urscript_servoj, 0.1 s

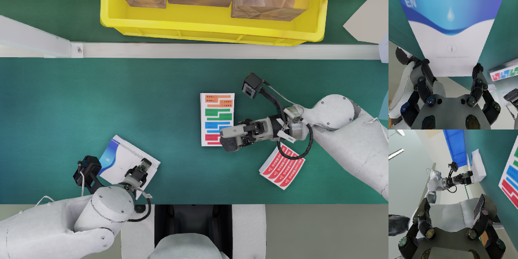R joints -17 -50 -28 -68 91 -29 70, 335 -61 146, -18 98 -2, -30 -8 -95, 108. L joints 34 -39 3 -125 -116 41 62, 217 145 55, 4 -9 -100, 83 -55 8, 93. Camera 452 1 876, -13 0 -99, 0 -100 0
servoj([-0.2910, -0.8730, -0.4937, -1.1799, 1.5939, -0.5141, 1.2165]) # right
rq_move(25) # right
servoj([0.5989, -0.6738, 0.0478, -2.1862, -2.0245, 0.7172, 1.0814]) # left
rq_move(57) # left

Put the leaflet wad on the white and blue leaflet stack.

rq_move(22) # right
servoj([0.5614, -0.7413, 0.0803, -2.1338, -2.1266, 0.7004, 1.1688]) # left
rq_move(105) # left
